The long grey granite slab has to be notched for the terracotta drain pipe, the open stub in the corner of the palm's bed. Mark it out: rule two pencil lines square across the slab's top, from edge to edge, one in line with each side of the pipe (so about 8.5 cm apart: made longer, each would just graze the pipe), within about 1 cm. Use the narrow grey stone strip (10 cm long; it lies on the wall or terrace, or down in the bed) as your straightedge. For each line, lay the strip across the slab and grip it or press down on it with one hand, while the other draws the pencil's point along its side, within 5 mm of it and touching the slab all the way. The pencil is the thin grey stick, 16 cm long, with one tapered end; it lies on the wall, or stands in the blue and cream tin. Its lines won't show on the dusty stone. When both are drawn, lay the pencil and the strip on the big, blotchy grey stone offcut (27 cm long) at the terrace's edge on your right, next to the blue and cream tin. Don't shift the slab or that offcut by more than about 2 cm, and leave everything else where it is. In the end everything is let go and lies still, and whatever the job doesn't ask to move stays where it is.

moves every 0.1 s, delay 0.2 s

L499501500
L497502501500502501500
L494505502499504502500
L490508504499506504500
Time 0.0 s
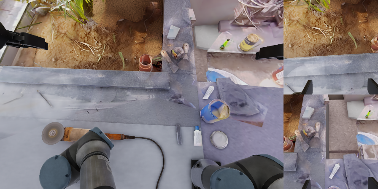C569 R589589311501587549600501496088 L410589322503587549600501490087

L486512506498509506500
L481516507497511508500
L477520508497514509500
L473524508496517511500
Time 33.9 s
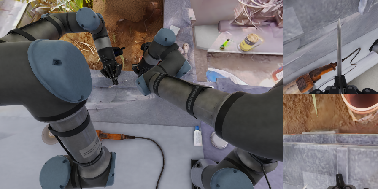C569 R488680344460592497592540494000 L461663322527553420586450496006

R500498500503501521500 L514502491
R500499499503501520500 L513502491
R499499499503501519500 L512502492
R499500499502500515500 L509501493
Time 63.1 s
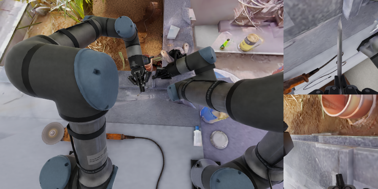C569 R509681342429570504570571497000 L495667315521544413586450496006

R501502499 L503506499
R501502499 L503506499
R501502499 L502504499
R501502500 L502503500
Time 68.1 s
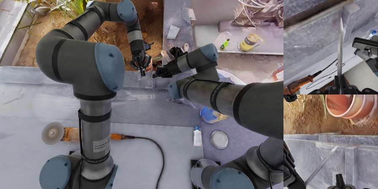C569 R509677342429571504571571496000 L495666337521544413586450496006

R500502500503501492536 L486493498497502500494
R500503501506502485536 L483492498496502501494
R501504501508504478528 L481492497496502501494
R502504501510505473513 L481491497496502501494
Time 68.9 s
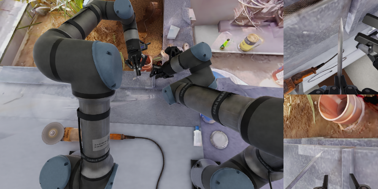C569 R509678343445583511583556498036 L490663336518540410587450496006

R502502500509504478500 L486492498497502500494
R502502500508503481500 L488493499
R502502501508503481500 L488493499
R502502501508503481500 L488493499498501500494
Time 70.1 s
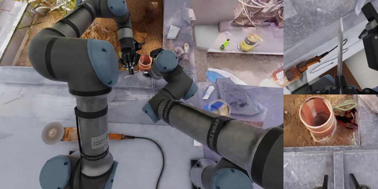C569 R511680343494595531600508496036 L480659335515534407586450496006

R500503501502501495500 L497498500
R500505500501500497500 L498498500
R500505500
R500506500
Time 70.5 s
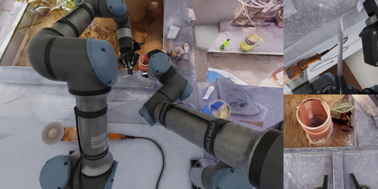C569 R511680343501594534600501495036 L479658335515533407586450496006

R500505500
R500505500
R500505500
R500505500
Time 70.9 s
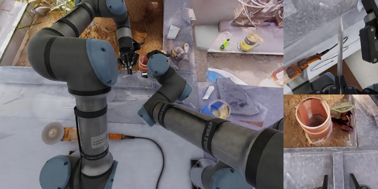C569 R511681343502594534600500495036 L479658335515533407586450496006

R500505500
R501505500
R501505500
R501505500
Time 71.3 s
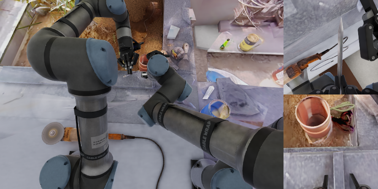C569 R510682343502594534600500495036 L479657335515533407586450496006

R501505500
R501505500
R501504500
R500503500
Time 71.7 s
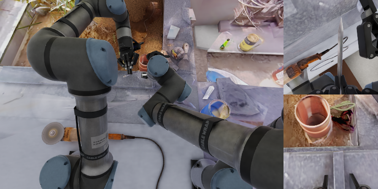C569 R510683343502594534600500495036 L479657335515533407586450496006

R500502500
hold
hold
hold
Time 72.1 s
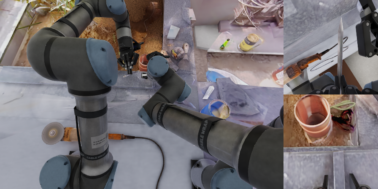C569 R510684343502594534600500495036 L479657335515533407586450496006

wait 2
R501500500500500500464
R500500500500500500464
R500500500500500500464
hold
R500500500500500500472
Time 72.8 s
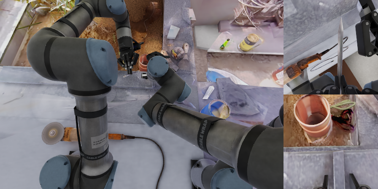C569 R511684343502594534600500495032 L479657335515533407586450496006

R500500500500500500483
R500500500500500500483
R500500500500500500483
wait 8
L500494500
L500488500
L500482500
L500480501
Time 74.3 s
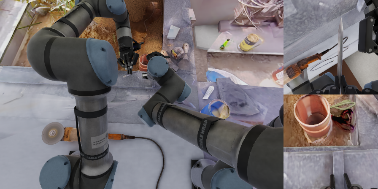C569 R511684343502594534600500495017 L479657335515533407586450496006

R501495500 L500478501
R501491500 L500477500
R502487500 L500476500
R502485500 L500477500
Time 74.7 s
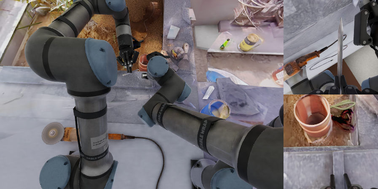C569 R511684343502594534600500495017 L479653335515533407586450496006

R502483500 L500476500
R502482500 L500476500
R502481500 L500475500
R502482500 L500477500
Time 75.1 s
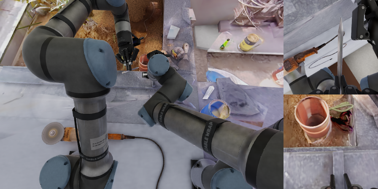C569 R511681343502594534600500495017 L479648335515533407586450496006

R501485501 L500482500
R501488501 L500488500
R500490501 L500493501
R500492500 L500496501
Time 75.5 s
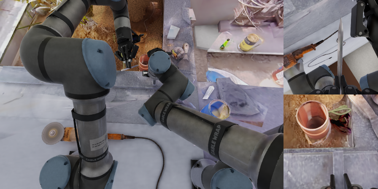C569 R512677343502594534600500495017 L479643335515533407586450496006

R500493500 L500498501
R500494500
R500494500
R500494500
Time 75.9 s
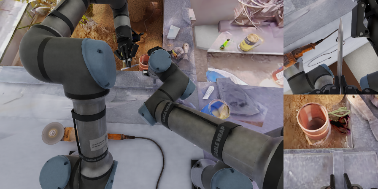C569 R512675343502594534600500495017 L479641335515533407586450496006

R500494500
R500494500
R500494501
R500495501
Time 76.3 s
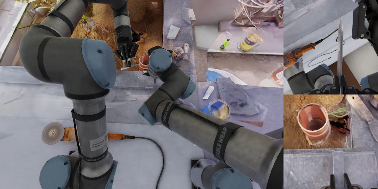C569 R512674343502594534600500495017 L479641335515533407586450496006

R501495501
R501495500
R500495500
R500496500
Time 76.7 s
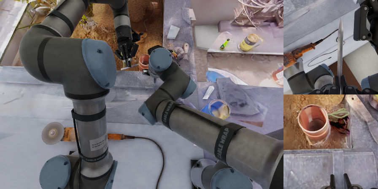C569 R512673343502594534600500495017 L479641335515533407586450496006

R500497500
R500498500
R500498500
hold
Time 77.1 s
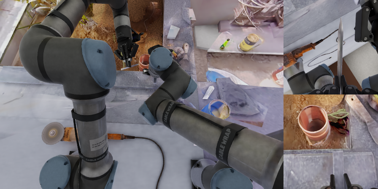C569 R512673343502594534600500495017 L479641335515533407586450496006

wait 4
R502501501
R511501503
R523502507499499499490
R539504510497497499490
R556505512496496498490
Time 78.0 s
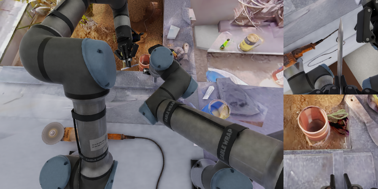C569 R513672343502594534600500495017 L479641335515533407586450496006

R573507513495494498490
R588507512494493498490
R601508510494492499490
R612508505494491499490
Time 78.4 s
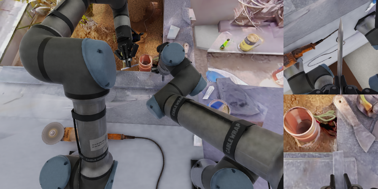C569 R525673346502595531600498499017 L479641335515533407586450496006

R620508499494490500490
R625508492495489501490
R628508484496488502490
R629507476497488503490
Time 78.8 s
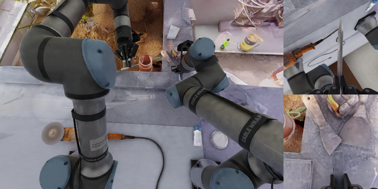C569 R551675347501597526600498506017 L479641335515533407586450496006

R598505478498491502490
R596504472499491502490
R594503466501491503490
R599503458502490503490
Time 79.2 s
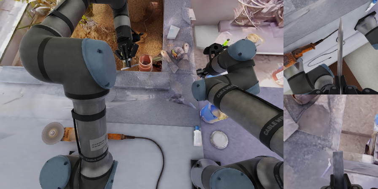C569 R578676343497597523599500515017 L479641335515533407586450496006

R600502451503489503490
R597502447505489503490
R589501444506489502490
R580500444506490502490
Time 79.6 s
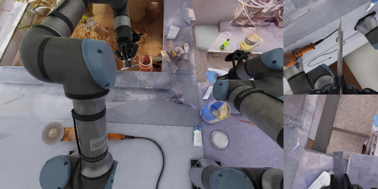C569 R604677333492597523597502523017 L479641335515533407586450496006

R570500446506491501490
R560499451506492500490
R549499457506494500490
R538499465505495500490
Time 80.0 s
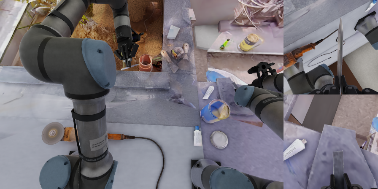C569 R624677319489596527595502532017 L479641335515533407586450496006

R526500474504497500490
R516500483503498500490
R509500490
R504501495
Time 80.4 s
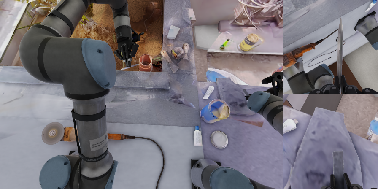C569 R633677310487594531593501536017 L479641335515533407586450496006

R502501497
hold
hold
hold
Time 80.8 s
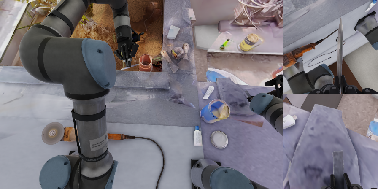C569 R635677308487594532593500537017 L479641335515533407586450496006

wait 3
R500504500
R500508500
R500512501
R500513501
R500513501
R500513500
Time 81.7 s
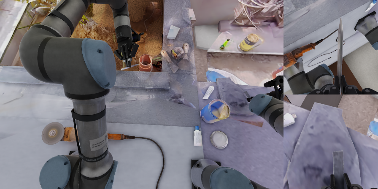C569 R635678308487594532593500537017 L479641335515533407586450496006

R499511500
R499510500
R500509500
R500508500
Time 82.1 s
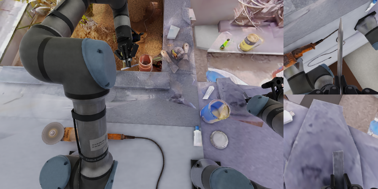C569 R635681308487594532593500537017 L479641335515533407586450496006

R500508501
R500507501
R500507500
R500506500
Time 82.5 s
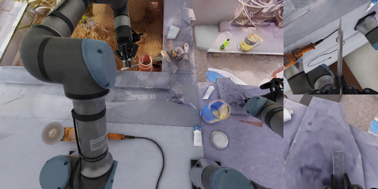C569 R635684308487594532593500537017 L479641335515533407586450496006

R500505500
R500505500
R500504500
R500504500
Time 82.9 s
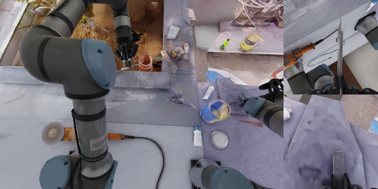C569 R635685308487594532593500537017 L479641335515533407586450496006

R500504500
R500504501
R500504501
R500504501
